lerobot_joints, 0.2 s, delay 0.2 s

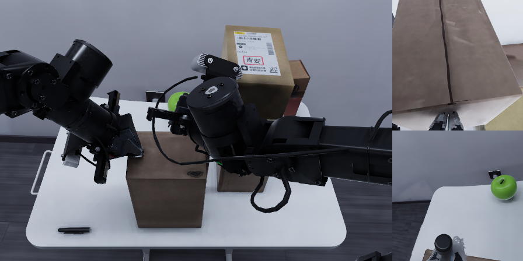R joints 64 77 53 -4 35 45, 272 4 297, 83 39 -41, 19 -87 -45, 9. L joints -33 77 60 -48 20 -123, 231 85 223, 12 -51 -85, 99 -2 15, 0. Camera -120 -4 698, 65 -3 -76, -2 -100 2
{"right_j1.pos": 63.9, "right_j2.pos": 76.5, "right_j3.pos": 53.3, "right_j4.pos": -4.3, "right_j5.pos": 35.1, "right_j6.pos": 44.9, "right_grip.pos": 10, "left_j1.pos": -33.1, "left_j2.pos": 76.7, "left_j3.pos": 60.1, "left_j4.pos": -48.2, "left_j5.pos": 19.7, "left_j6.pos": -122.9, "left_grip.pos": 0}

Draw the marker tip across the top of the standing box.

{"right_j1.pos": 63.8, "right_j2.pos": 76.9, "right_j3.pos": 51.2, "right_j4.pos": -0.6, "right_j5.pos": 35.7, "right_j6.pos": 44.7, "right_grip.pos": 0, "left_j1.pos": -33.0, "left_j2.pos": 77.7, "left_j3.pos": 59.4, "left_j4.pos": -49.1, "left_j5.pos": 17.0, "left_j6.pos": -122.9, "left_grip.pos": 0}
